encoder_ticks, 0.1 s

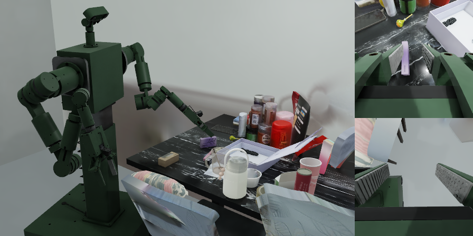R joints 123 -85 73 134 15 -147 -150, 320 -441 101, 31 -1 -95, -2 -100 0, 85. L joints -115 -117 148 -75 38 113 -85, 545 204 89, 54 42 -73, 62 -78 1, 39. Camera 1033 -1614 854, -32 88 -34, 94 34 0
3451,1080,2874,3572,2224,381,338,85,741,717,3729,1192,2485,3333,1085,39

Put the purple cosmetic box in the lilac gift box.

3451,1080,2874,3572,2224,381,338,85,751,716,3751,1198,2499,3369,1039,40
